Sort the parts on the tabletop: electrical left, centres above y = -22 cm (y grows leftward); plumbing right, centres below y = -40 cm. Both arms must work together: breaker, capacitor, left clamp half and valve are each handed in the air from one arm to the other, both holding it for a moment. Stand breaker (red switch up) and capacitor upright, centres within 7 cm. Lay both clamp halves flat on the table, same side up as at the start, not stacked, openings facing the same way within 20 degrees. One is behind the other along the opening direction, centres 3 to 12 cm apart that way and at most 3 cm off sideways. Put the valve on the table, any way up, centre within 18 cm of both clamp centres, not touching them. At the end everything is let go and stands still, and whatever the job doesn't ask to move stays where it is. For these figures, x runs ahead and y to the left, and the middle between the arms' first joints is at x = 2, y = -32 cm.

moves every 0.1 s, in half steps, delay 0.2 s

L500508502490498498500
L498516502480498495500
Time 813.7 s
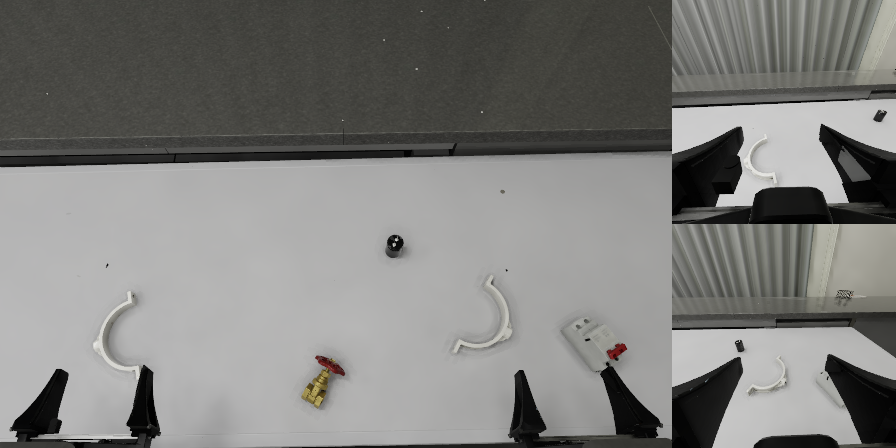C566 R566641262498522598600500502100 L424643262498517598600505501100

L498524502466496494488
L496522500460494490488
L496522500458492490476
L494524498456490490482
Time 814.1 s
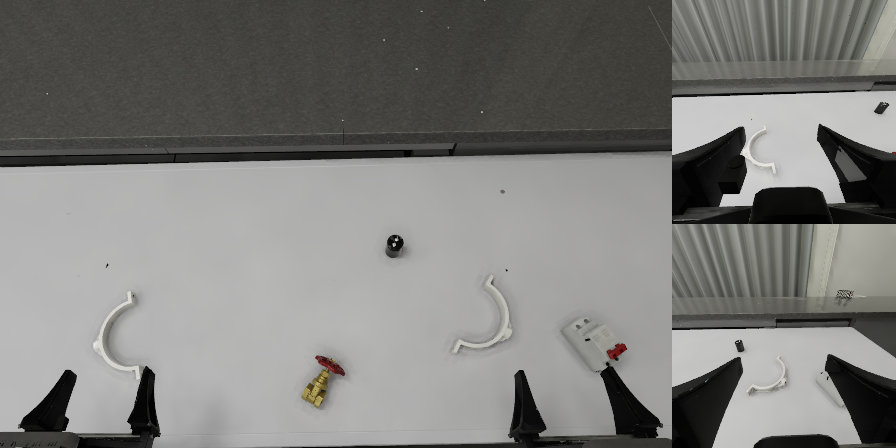C566 R566641262498522598600500502100 L424648262498535594600502502084

L494524498456490490474
L494524496454490490482
L496524494454490490474
L498524492454488490482
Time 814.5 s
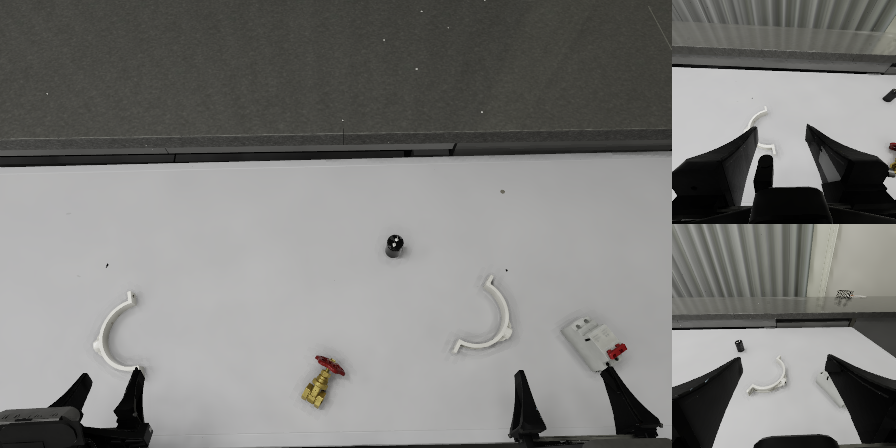C566 R566641262498522598600500502100 L423652261495556582600499507050

L499526490455486488484
L497528490454486490493
L495528488452486494500
L495528486452488494500
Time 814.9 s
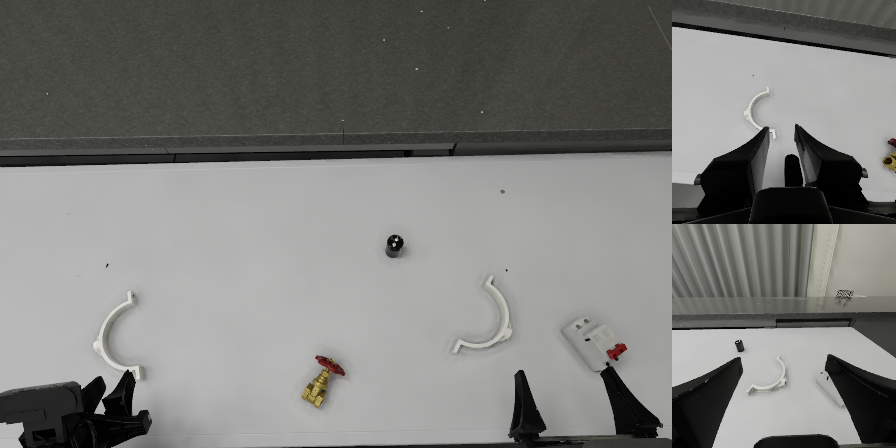C566 R566641262498522598600500502100 L422656260493572569599495515030

L493532486450486494500
L493534484450486494500
L493540486454486494500
L495542486460486494500
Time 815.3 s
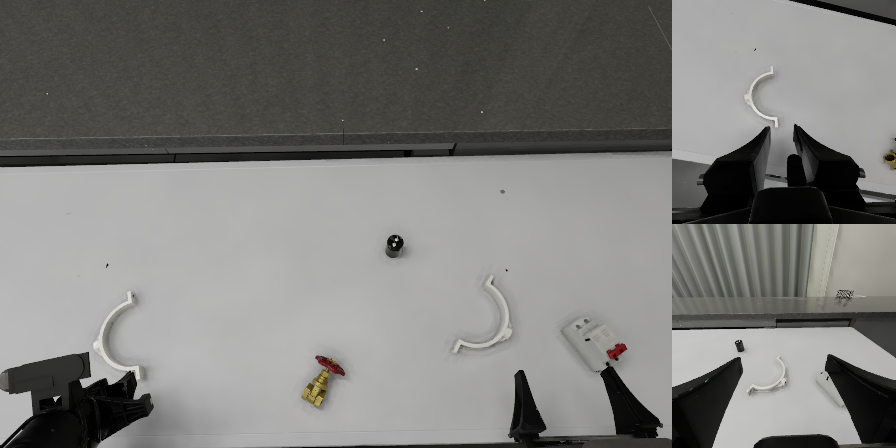C566 R566641262498522598600500502100 L421660260492587549598498521030

L495540484464488496500
L497528484474492497500
L497520486482494499500
L497518486486496499500
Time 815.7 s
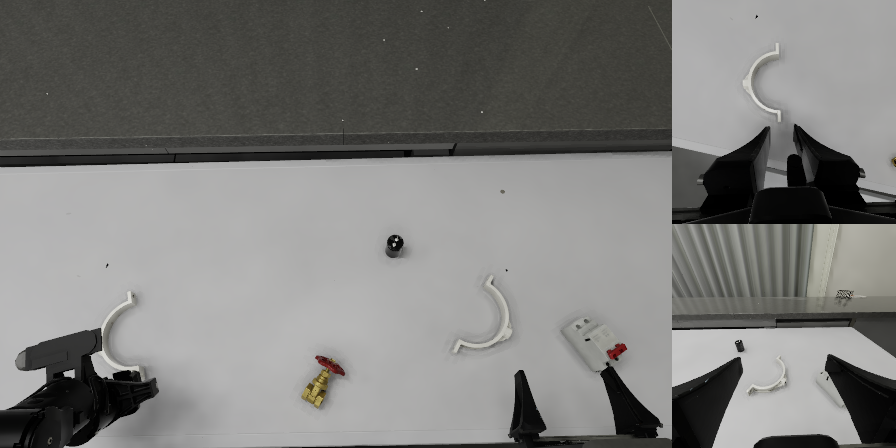C566 R566641262498522598600500502100 L421666260491594534596499527030

L497518486488496499500
L497520486488498499500
L497522484488498499500
L497520482488498499500
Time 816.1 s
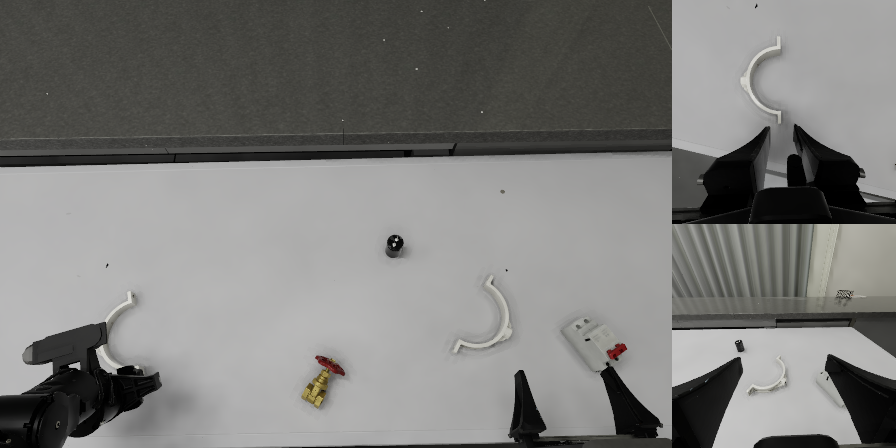C566 R566641262498522598600500502100 L420668262491594532596499528030

L499516478488498499500
L499512474488498499500
L499510472488498499500
L499510470488498499500
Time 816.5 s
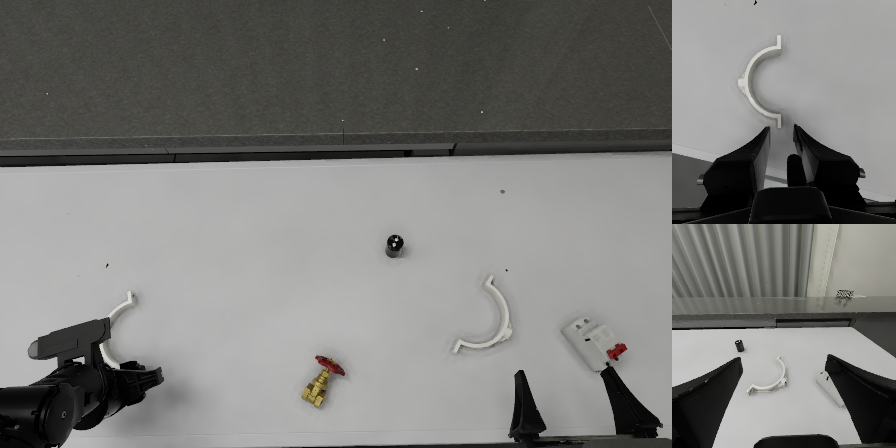C566 R566641262498522598600500502100 L420670263491594532596499528030

L499510472488498499500
L499508474488498499500
L501504480492498500500
L501502488
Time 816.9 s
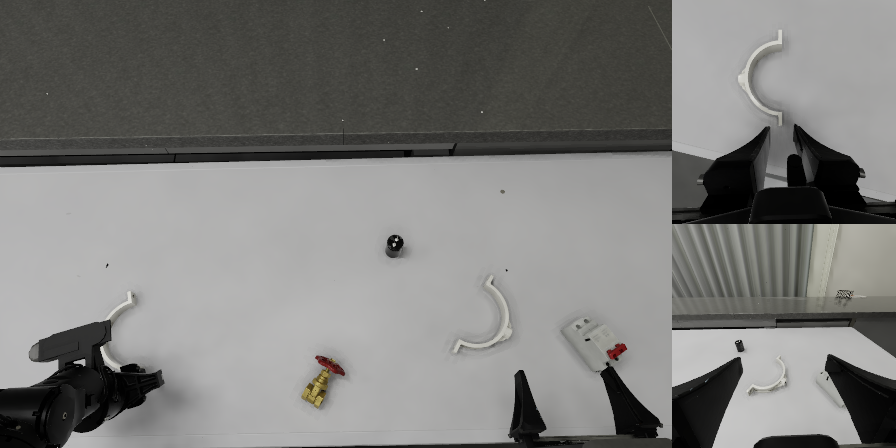C566 R566641262498522598600500502100 L420670261491595529596500529030

L500500494
hold
hold
hold
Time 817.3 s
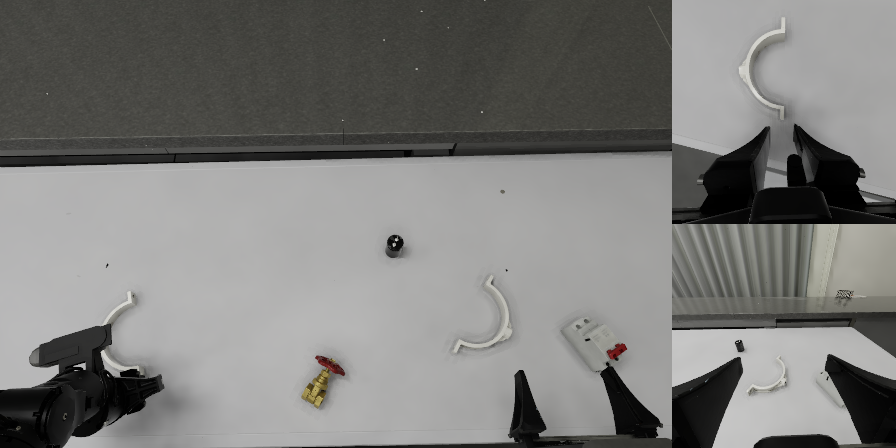C566 R566641262498522598600500502100 L420671259491596526595500530030

hold
L498512506
L498528510
L497538514
L495538516
L495534516
L495526516
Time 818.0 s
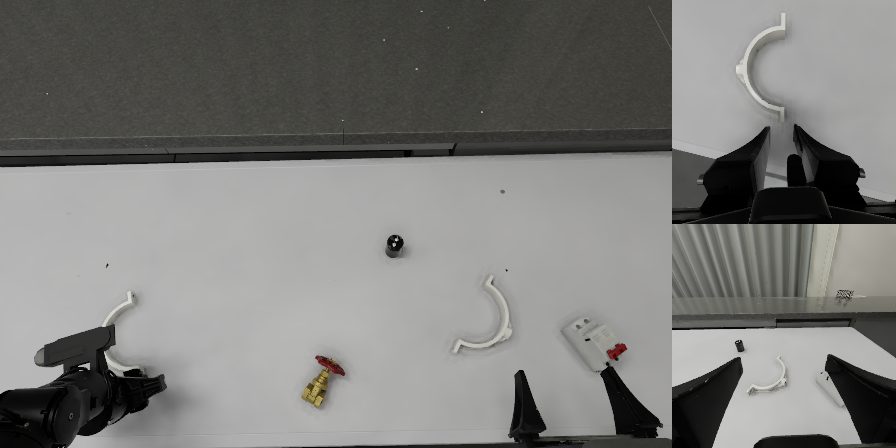C566 R566641262498522598600500502100 L420676260491596526596501530030

L497522514
L498522510
L498520508
L498518508
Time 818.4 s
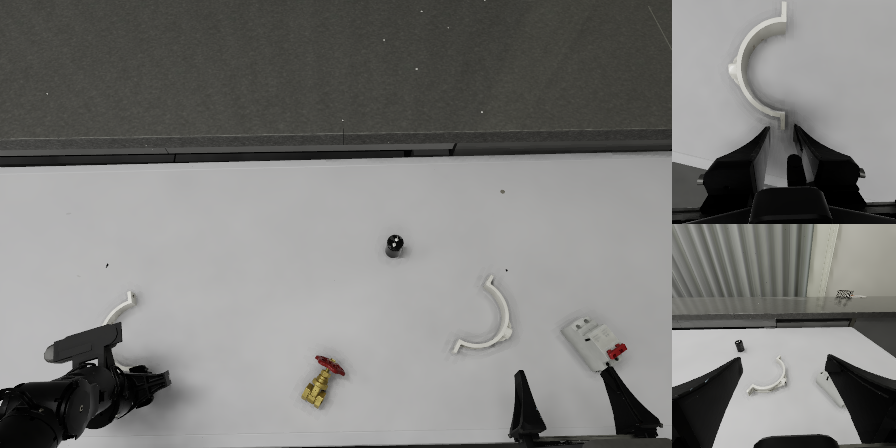C566 R566641262498522598600500502100 L419679262491596526596501529030

L498518510
L498512508500500500489
L500508506500500500489
L500504504502500500494
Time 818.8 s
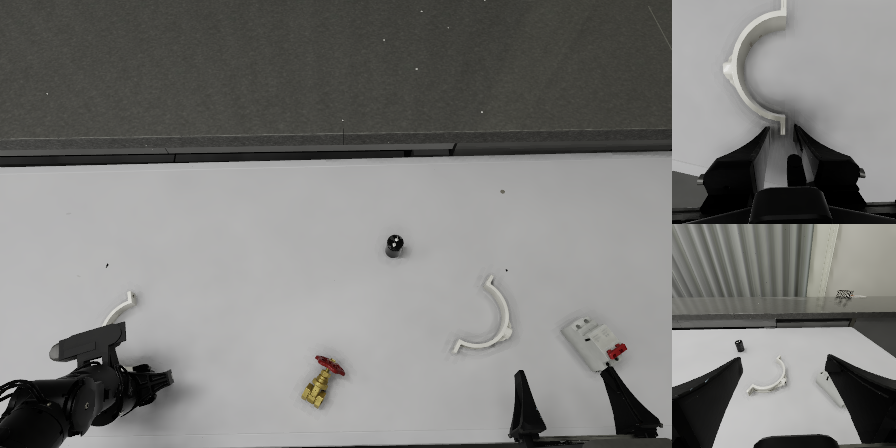C566 R566641262498522598600500502100 L419681262491596526596501529023

L500504504
L500504504
L500502504
L500502504500500500480
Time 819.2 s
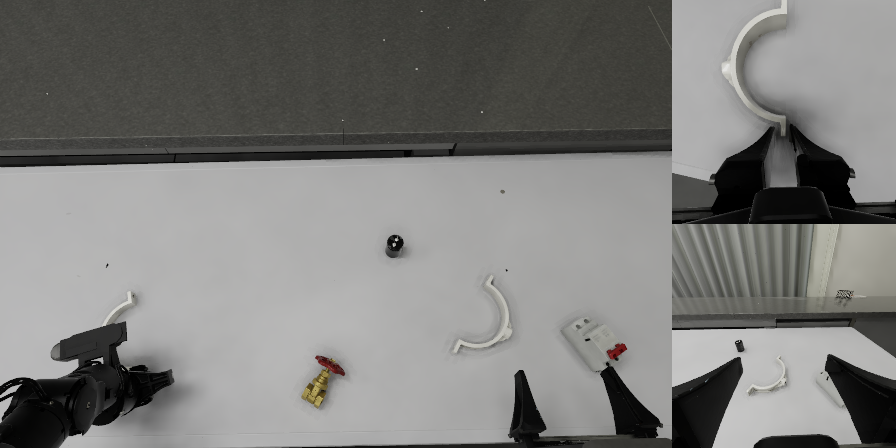C566 R566641262498522598600500502100 L419682262491596526596501529020

L500502502500500500480
L500502502500500500494
L500500502500500500496
L500500500500500500495
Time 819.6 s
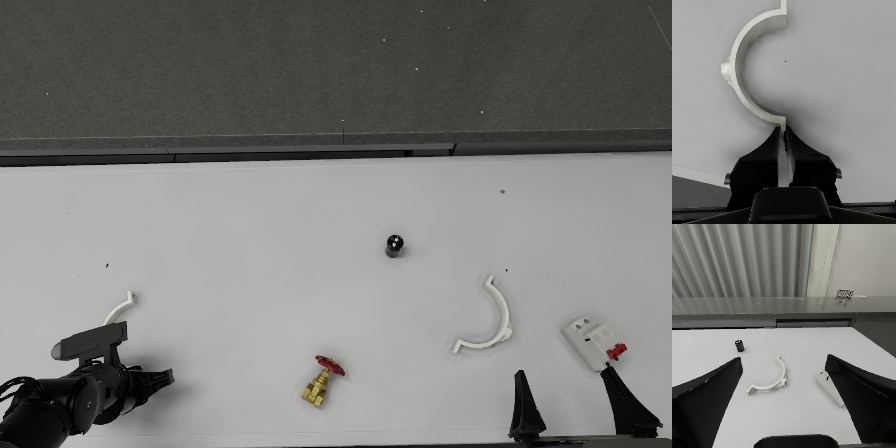C566 R566641262498522598600500502100 L419682263491596527596501529005

L500500500500500500495
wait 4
R496492504494496492500 L500480500
R494484508487494485500 L500462500
R489474511481490477491 L509442516500514502495
R487462515481488471491 L516428535504526504495
R487458519482484467480 L526430549504538504495
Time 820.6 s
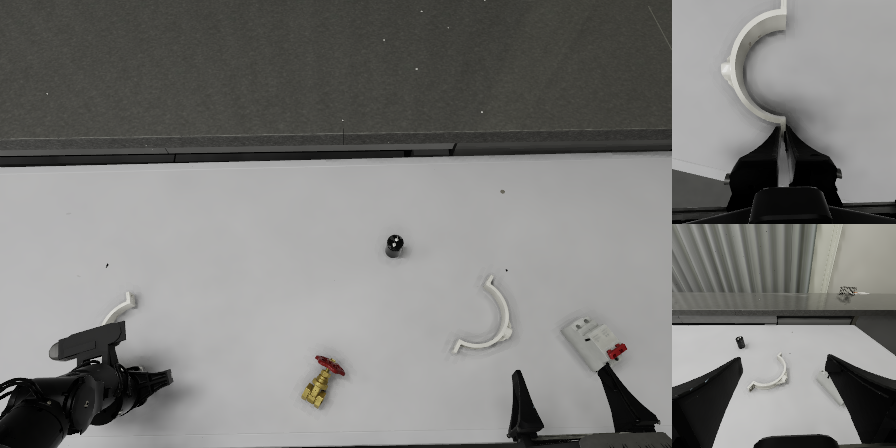C566 R565640263496530595600495506094 L419677263491596525596502526005

R485460521480484467484 L533438554504546504495
R485462523480482467477 L539446556504550506495
R485466525480482467484 L543454556504550506495
R483468527482480467477 L547460556504550506495
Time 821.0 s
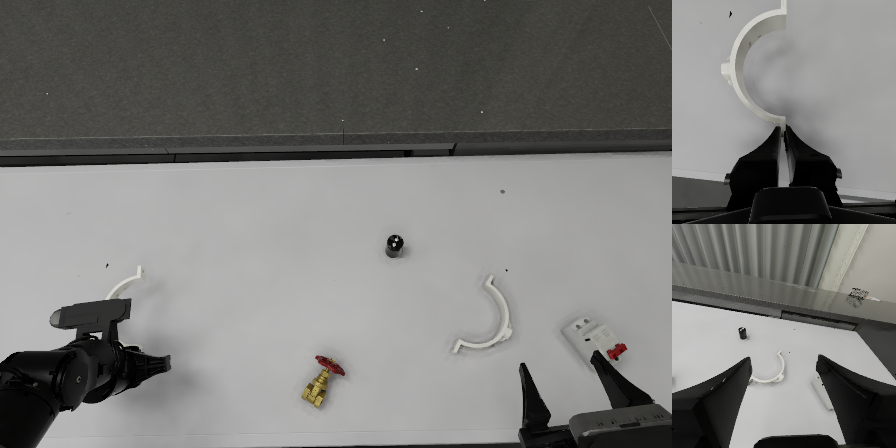C566 R562635265493540591597482515070 L423669271494596529600505506005

R483470529482478469485 L549460557504550506495
R482472531482476469478 L551462557506550506495
R478472533481476473484 L553462557506550506495
R476474533481474475490 L557464555508552506495
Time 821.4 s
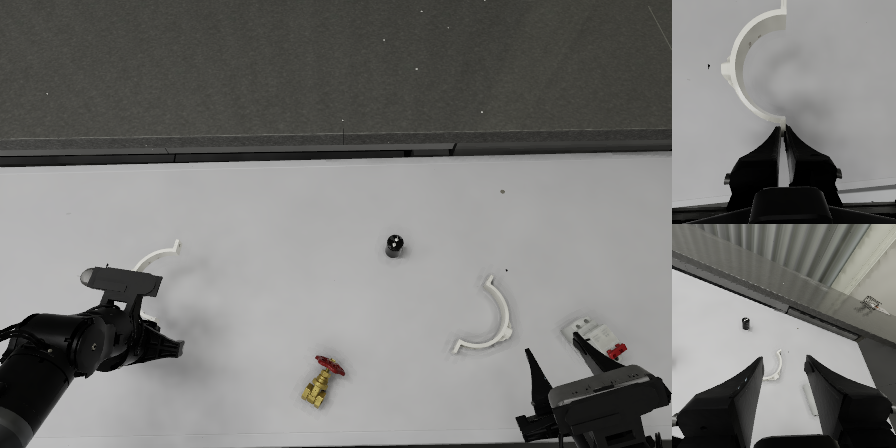C566 R559631269491552585590468529041 L429665280498595530597509479005

R476476533483474475500 L561464555508552504495
R474480533483474475500 L565464553510552504495
R472482533483474477500 L568464551510550504495
R470486533483472479500 L572464550510550504495
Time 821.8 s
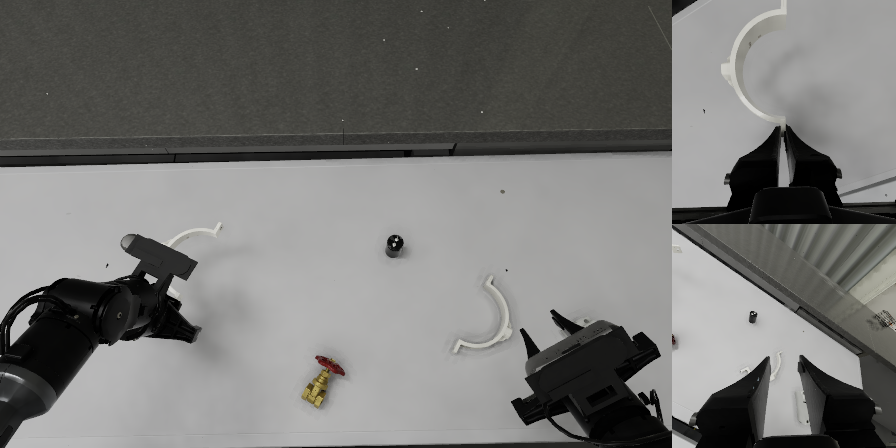C566 R556628275487562577579459546031 L437662289503595531588513454005

R470488533483470477500 L574462548512550505495
R466490532483468479500 L578460546512550505495
R464492530483468481500 L580460544514550503495
R462494530485468483500 L584460540514550503495
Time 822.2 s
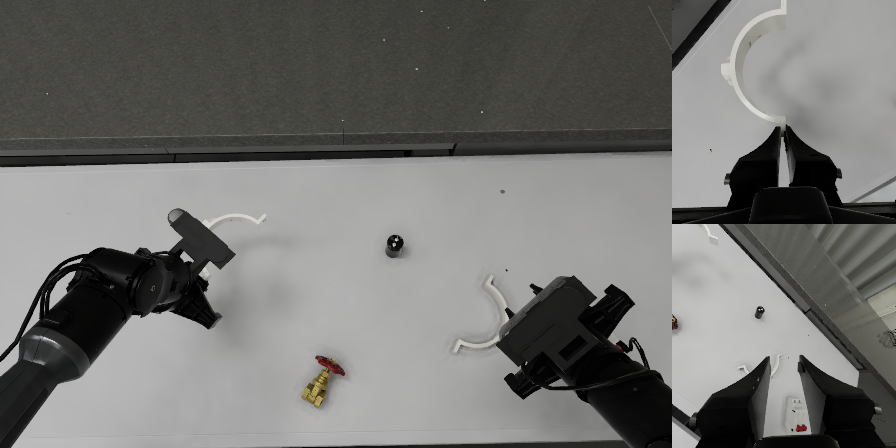C566 R551629282484572568565456562031 L448660297507594532571517432005

R463496528485466483500 L586458538514550503495
R461500526485466483500 L588456534514550503495
R461502526485464485500 L591454531516550501495
R459504524485464487500 L593452527516550501495
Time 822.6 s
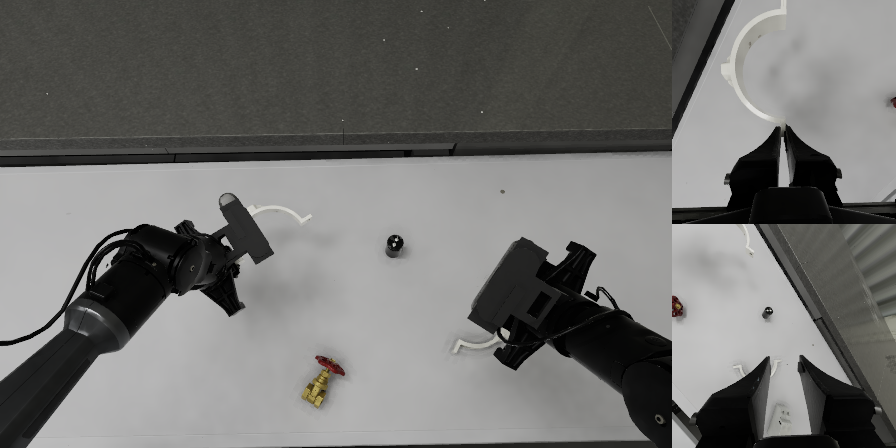C566 R545630290481580557546456577031 L461660304513594532547522415005

R457506522485464487500 L593450525516550499495
R455510520487464487500 L595448521518550499495
R457512518487464489500 L591448517518548497495
R468504506490474496500 L570448509516534495495
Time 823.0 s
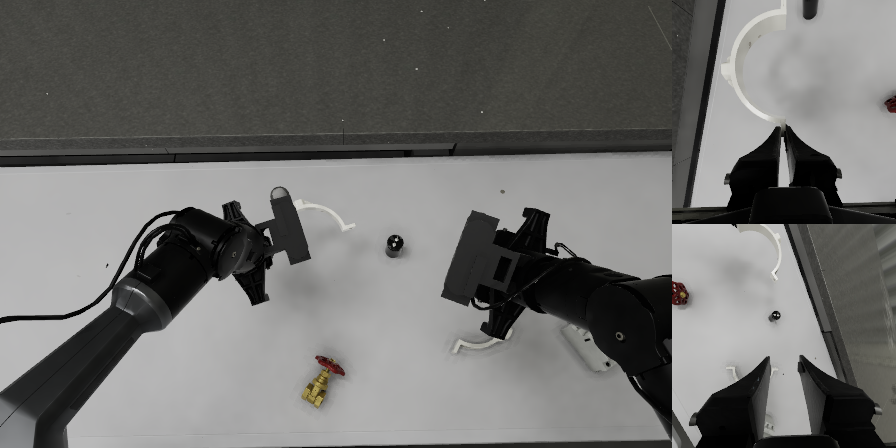C566 R540633296478585548529459586031 L473659308518594531525526407005

R472502499492478498500 L562446505514530495495
R474500495494482500500 L556444505514526495495
R474498495494482500500 L556442505514526493495
R478496491494484500500 L552442503514522493495
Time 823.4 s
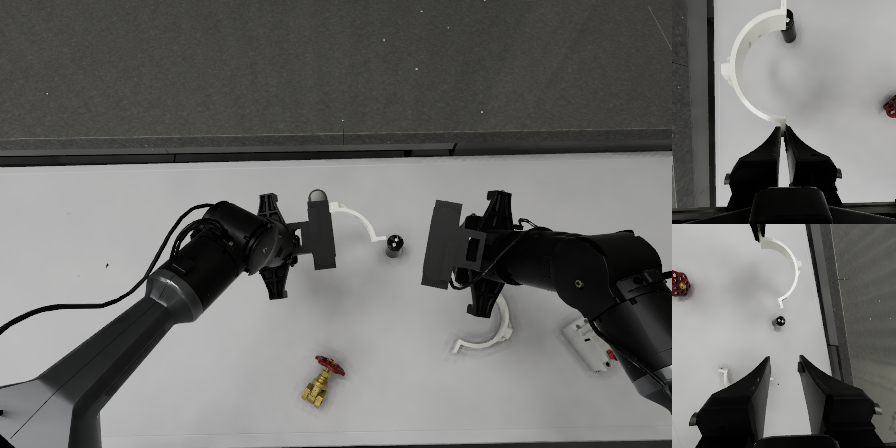C566 R536638301477588541517462591031 L482659309521593530507529404005

R483486487496488502500 L538442502512516491495
R487486483496492502500 L534442500512514491495
R487486481496494504500 L532440500512512491495
R487488483496494504500 L536440500512512491495
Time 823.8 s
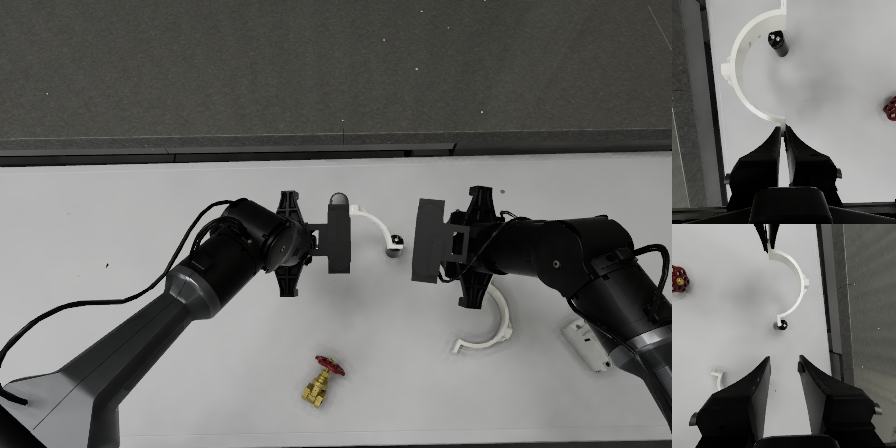C566 R534641303476589538511463592031 L486659310523593529499530405005

R489486485498494504500 L536440500512512491495
R489486485500494504500 L534440500512514491495
R489482487502496504500 L532440500512512491495
R489478485 L526440499510510491495
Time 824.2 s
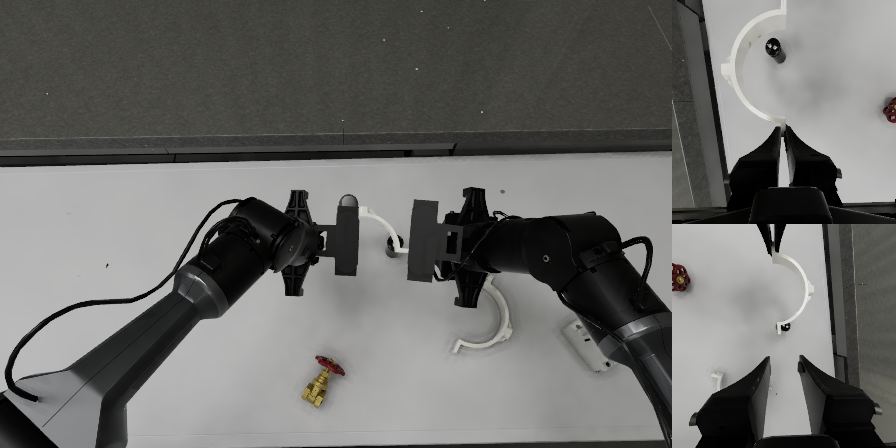C566 R533644303476590536510465593031 L490659310524593528493531405005

R491478482 L522440499511506489495
R493476480 L518440499511504489495
R495476478 L518440499511504489495
R495476478 L516440499511504489495
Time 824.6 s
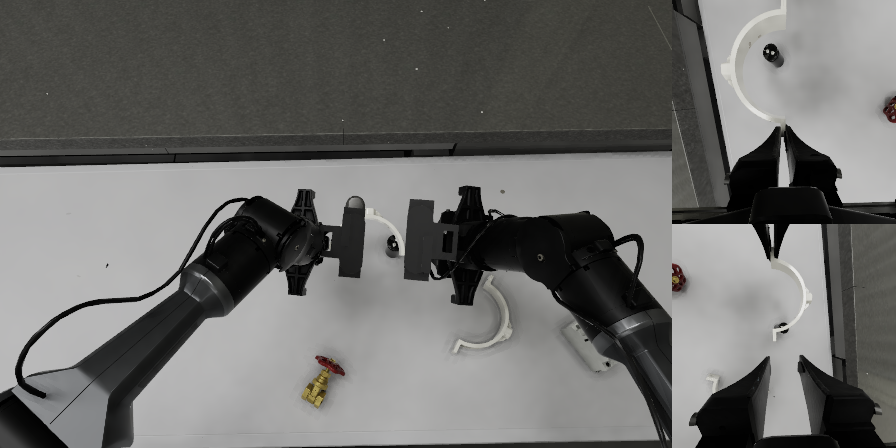C566 R532644304476590537509464593031 L490659310524593528491531405005

R495476478 L516440499511504489495
R497478480 L514446499511502489495
R497482482 L510456500508502492495
R499490488 L506476500504500496495
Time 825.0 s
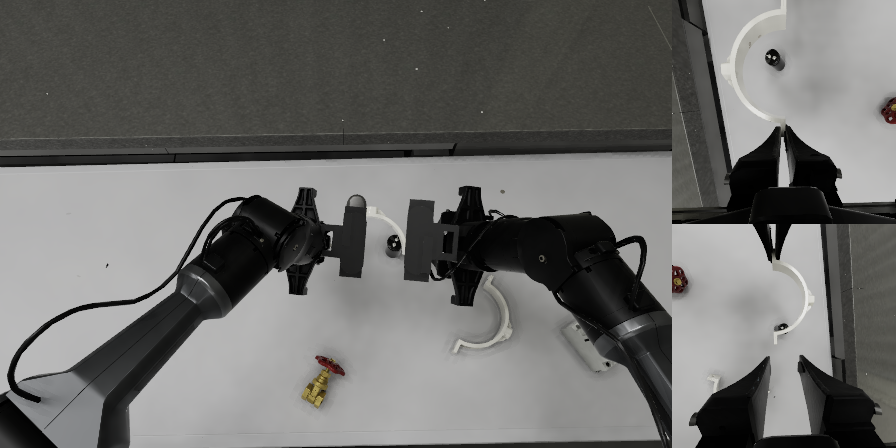C566 R532643303475589537509464593031 L492654309527592530491533406005

R500498494 L502490502
hold
hold
hold
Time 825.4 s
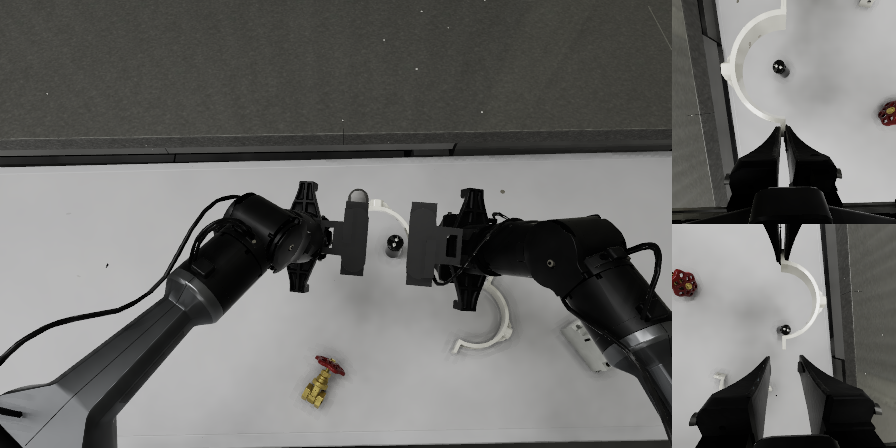C566 R532641302474589537509465593031 L493651310529590531491535407005

R496512506498500498500
R491524512496500498500
R489534515
R491536520
R493530522
R495528518
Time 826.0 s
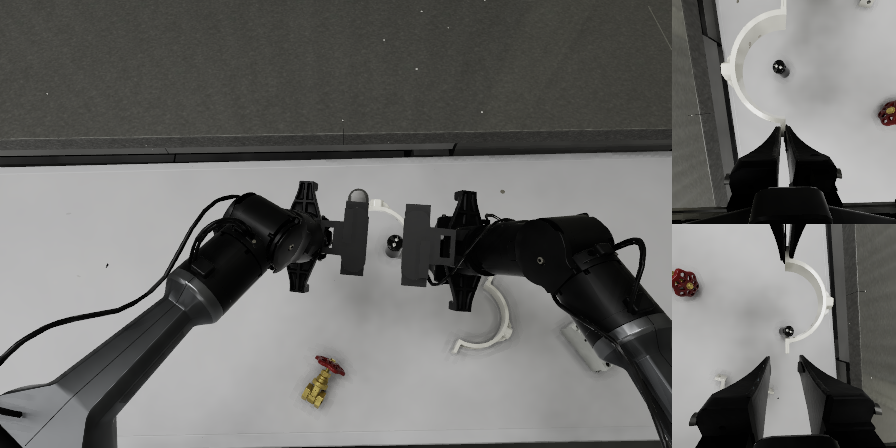C566 R530645302474590534508467594031 L493651310529590531491535407005

R495526516
R495524514
R495520514
R495518514
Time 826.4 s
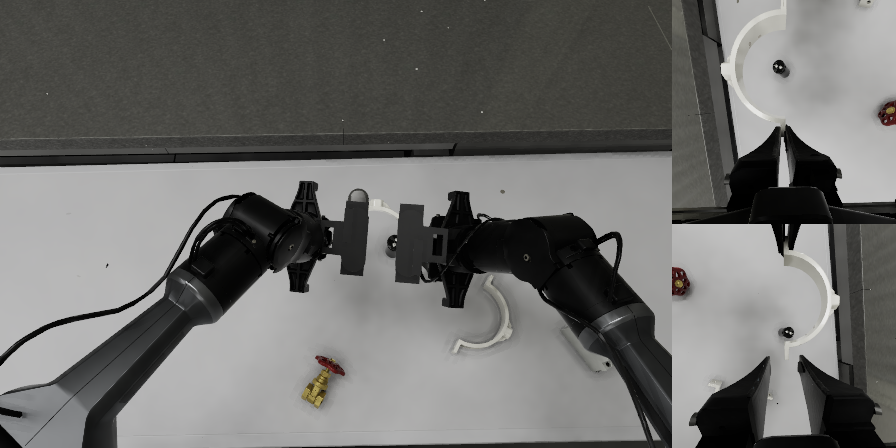C566 R529648304474590534509467594031 L493651310529590531491535407005

R495520514
R496516510502500500488
R498510508502500500488
R500506508502500500494
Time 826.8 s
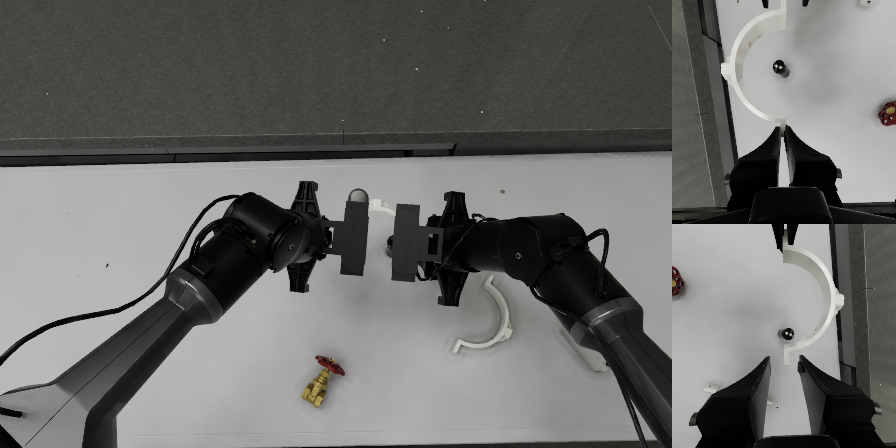C566 R529650305474590534509467594026 L493651310529590531491535407005

R500504508
R500504508
R500506508
R500504506500502500480
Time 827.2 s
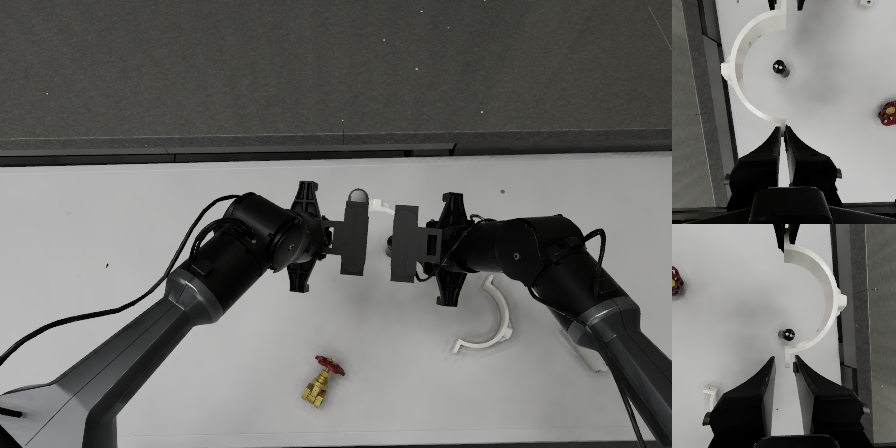C566 R529651305474590535509467594020 L493651310529590531491535407005

R500502504500500500480
R500500502500500500493
hold
hold
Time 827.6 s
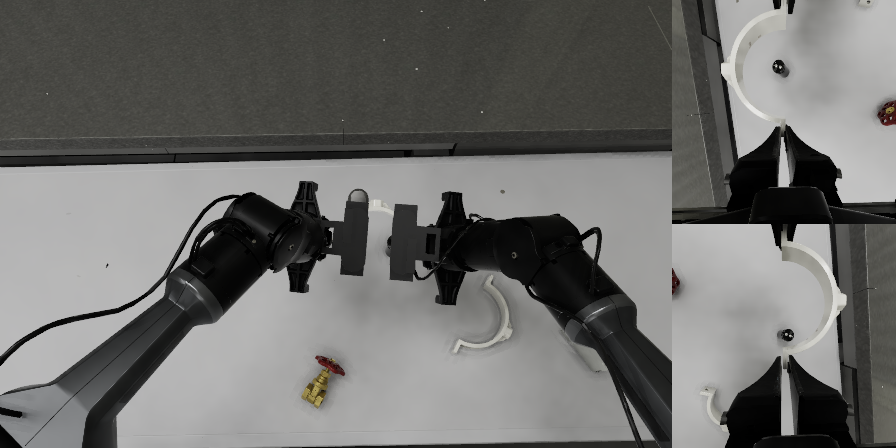C566 R529651305474590535509466594005 L493651309529591531491535407005

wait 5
L502500500502500500520
L502500500502500500520
L502500500500500498514
hold
hold
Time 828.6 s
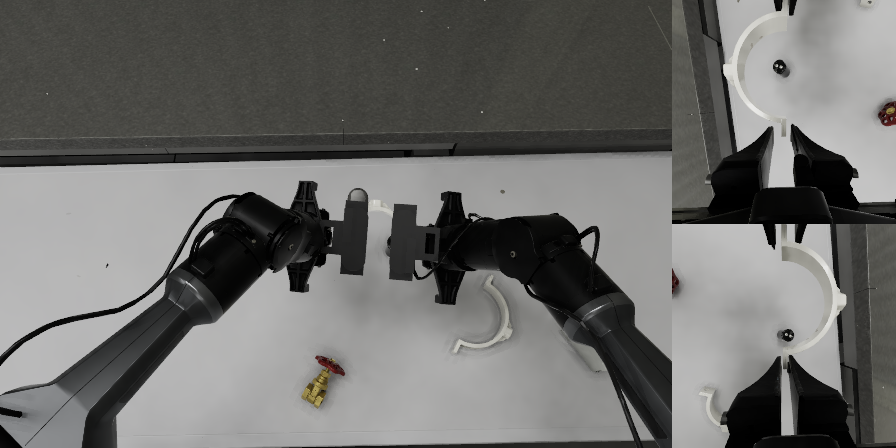C566 R529652306474590534508467594005 L493651310529590532491535407024

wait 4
L494488494
L491476488
L485464483
L483460479
L479468473492496502500
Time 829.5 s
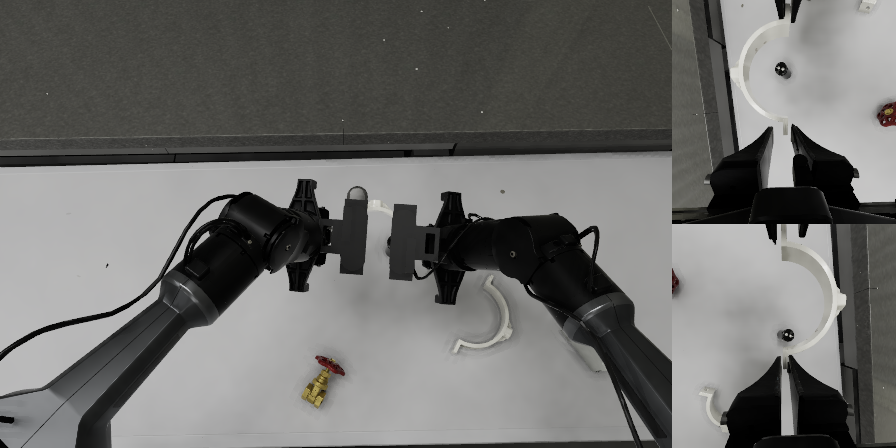C566 R529652306474590534508467594005 L493648309530590533492536407024

L480476469488490499500
R506482490500502500496 L482488467482484497500
R511466483 L484500467478480495500
R509470472490518501496 L486510469476480495511
